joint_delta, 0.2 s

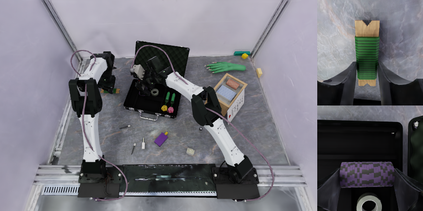R joints 38 149 132 -29 -26 -30, 468 133 55, 22 73 -65, 97 -23 7, 77. L joints -1 138 120 -71 -20 -88, 471 325 29, 2 34 -94, 100 -4 1, 31. Camera -112 15 859, 49 3 -87, 1 -100 -3

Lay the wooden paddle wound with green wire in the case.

R498459476515501510459 L500497543443500500469
